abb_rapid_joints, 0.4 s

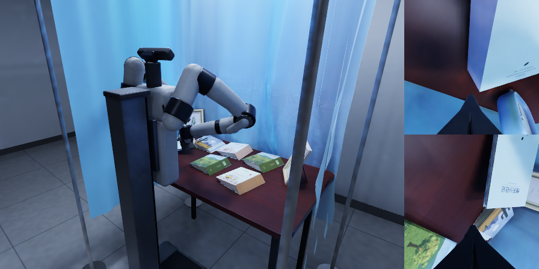R joints -53 27 -111 -127 -52 60 -26, 270 104 105, 54 49 -69, 38 59 71, 0. L joints -81 44 -102 -66 40 35 -56, 408 360 98, -18 -1 -98, -82 -55 15, 0. Camera -636 -760 626, 72 60 -34, 64 -77 0
T_ROB_R: MoveAbsJ [-52.9,26.8,-110.7,-127.4,-52.0,60.4,-26.2], vmax, fine, tool0;
T_ROB_R: g_MoveTo 0.0;
T_ROB_L: MoveAbsJ [-81.2,44.1,-102.0,-66.1,39.8,35.0,-55.9], vmax, fine, tool0;
T_ROB_L: g_MoveTo 0.0;

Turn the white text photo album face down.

T_ROB_R: g_MoveTo 0.3;
T_ROB_L: MoveAbsJ [-74.5,42.5,-100.4,-62.0,39.1,32.5,-51.8], vmax, fine, tool0;
